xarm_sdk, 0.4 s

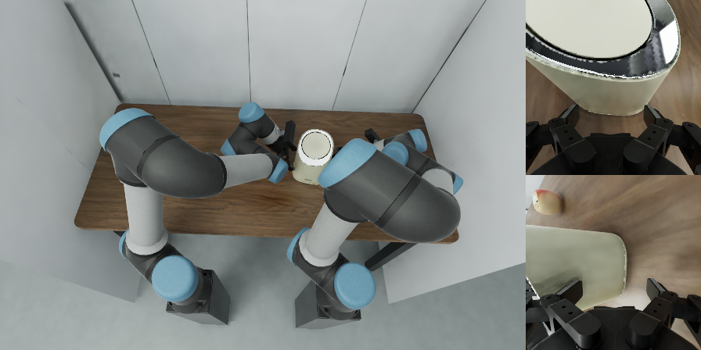R 448 -263 65, 10 70 -71, -11 -70 -71, 85. L 474 -96 52, -7 -57 -82, -99 12 0, 85. Camera -151 9 1010, 50 1 -87, 4 -100 1
right.set_servo_cartesian([448.2, -263.2, 64.6, -135.1, 0.3, -8.8])
right.set_gripper_position(849)
left.set_servo_cartesian([473.7, -95.7, 52.4, -180.0, -35.0, -96.7])
left.set_gripper_position(850)

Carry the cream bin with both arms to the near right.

right.set_servo_cartesian([435.1, -279.8, 86.0, -136.6, -1.1, -9.4])
left.set_servo_cartesian([487.9, -71.0, 59.5, -179.3, -33.1, -99.7])
left.set_gripper_position(849)
